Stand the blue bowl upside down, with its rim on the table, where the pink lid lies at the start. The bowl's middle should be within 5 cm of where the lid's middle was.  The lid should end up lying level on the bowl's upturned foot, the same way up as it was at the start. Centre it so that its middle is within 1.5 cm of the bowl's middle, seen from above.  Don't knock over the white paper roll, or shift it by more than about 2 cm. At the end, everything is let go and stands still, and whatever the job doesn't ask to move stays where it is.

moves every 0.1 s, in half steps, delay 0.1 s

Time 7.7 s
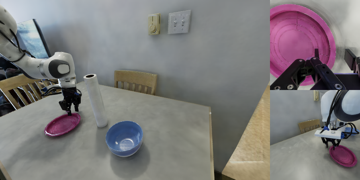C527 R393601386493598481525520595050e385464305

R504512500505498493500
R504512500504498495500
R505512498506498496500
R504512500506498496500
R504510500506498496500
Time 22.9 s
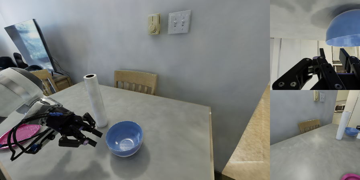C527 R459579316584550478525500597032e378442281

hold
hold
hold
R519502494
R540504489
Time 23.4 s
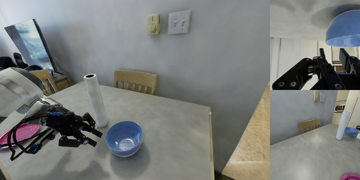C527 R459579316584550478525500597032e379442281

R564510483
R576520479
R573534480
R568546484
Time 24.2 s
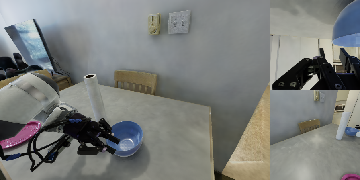C527 R476583311585548477525502597032e386446284

R513544505505500504500
R509534503505500504500
R507526505508500503500e519512507
R505520504508500503500e517508500
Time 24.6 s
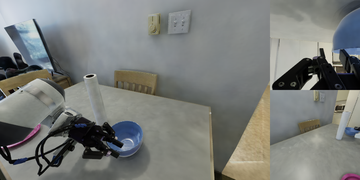C527 R478587311585548477524503597032e389449287

R503518503508502503500
R501514503506502502500
R499514504
R498514506
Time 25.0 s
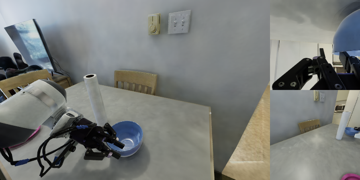C527 R479588311584549478525502597032e390450287

R498512506
R499512504
R499508502504500501469
R499506502502500501469
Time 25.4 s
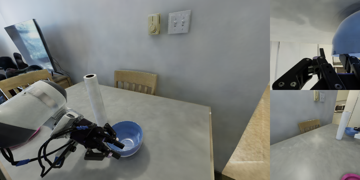C527 R478589311584549478525501597030e391450288

R499502502501500503472
R500500500501500503482
R500500500500500500492
R500500500500500500494
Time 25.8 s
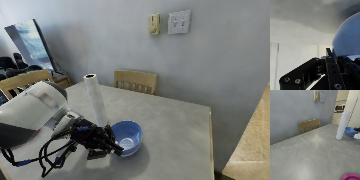C527 R478590311584550478525500597007e391451288

R500500500500500500493
R500500500500500500493
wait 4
R500484500
R500466500
R500444500e483464453
R499420497e474452437
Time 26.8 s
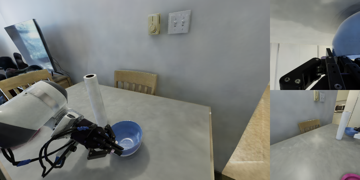C527 R479589312584550479525500597007e391450287

R496428494
R492444488
R485464484
R481478482
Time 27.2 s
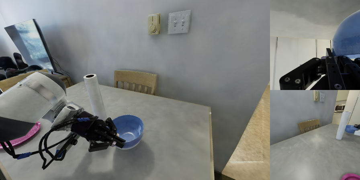C527 R481582313585549480524498597007e390447283

R480484484
R482484485
R488482487
R493484489
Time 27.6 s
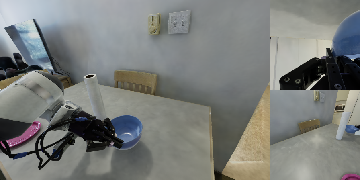C527 R479582312584551479524499597007e389446281

R498486493
R500492496
R501498498
hold
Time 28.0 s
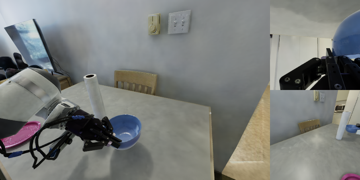C527 R478579311584550479525500597007e388444279

R502504501
R504504501
R503504503
R503504503
R503504503
R503504503
R503504503
R503504503
R498506499507506515494
R494506498513510528494
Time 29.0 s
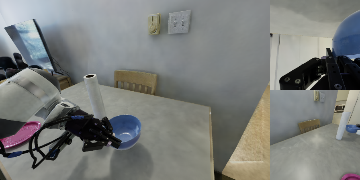C527 R478579311584550478525500597007e388444279

R482504496520514539494
R476496491524514545494
R462488488525514548494
R448484485525514548494
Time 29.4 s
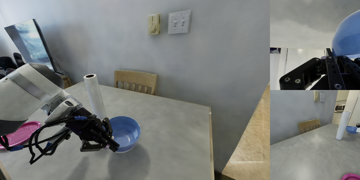C527 R475582310571566475534498594007e388443275

R428484482526514546494
R412486478526514546494
R399488480526514546494
R392486480528514546494
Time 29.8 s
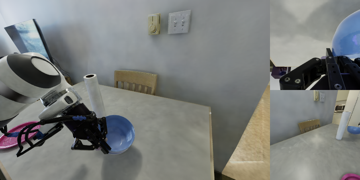C527 R467583308550583477544498590007e386439268

R388486484526512544494
R387484488528512540494
R412484491522508527494
R412484495522508527494
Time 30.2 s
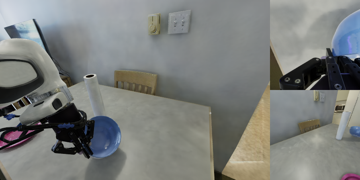C527 R452583306527595483553500585007e380436262

R409484498523510530494
R423486499521508525494
R418484504521508525494
R409486509520508527494
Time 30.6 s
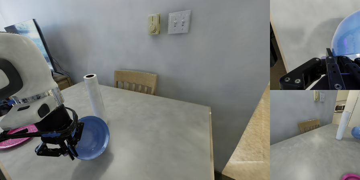C527 R441583305512599490558501582007e376434258

R417486510516508525494
R412486512516508527494
R409486515517510530494
R420486513516510527494
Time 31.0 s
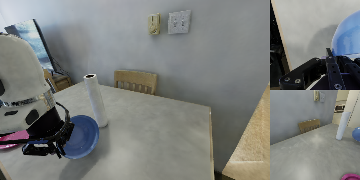C527 R430583307498600498562503579007e372433255

R418486519517510528494
R414486524519512530494
R425486524517510528494
R423488529517510530494
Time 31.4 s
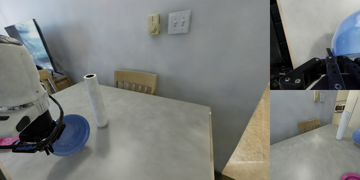C527 R416582312481598507566507575007e370433253

R420488537518512532494
R431488532515512529494
R432488539517512530494
R431488547516512532494
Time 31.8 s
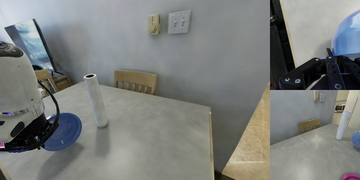C527 R406582316468594515569512572007e370432253

R444490543515510529494
R445490550515512529494
R446492559515514533494
R458494551513512528494
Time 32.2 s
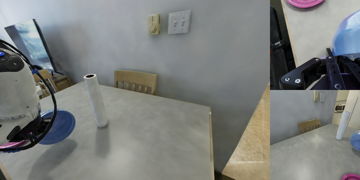C527 R394580324454585526571517568007e370433255

R460496558512512530494
R458498563514512533494
R467500556511510528494
R465504562512510530494
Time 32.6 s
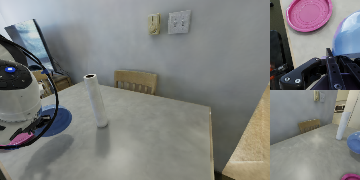C527 R385578332444575536572523565007e372434260

R462504569514512533494
R470506557511510528494
R468510563512512530494
R464510570515514535494
